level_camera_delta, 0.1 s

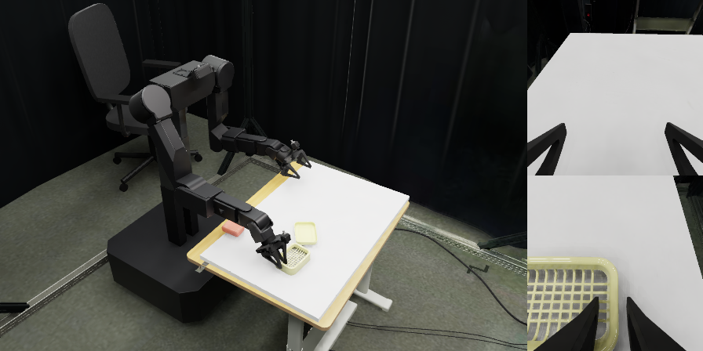R 65 1195 1197, 49 76 -42, -64 -1 -77, 27. L 176 1153 1721, 77 38 -51, -55 0 -84, 99. Camera 1225, 0 56 83, 100 0 0

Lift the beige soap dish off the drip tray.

R503497499500499500486
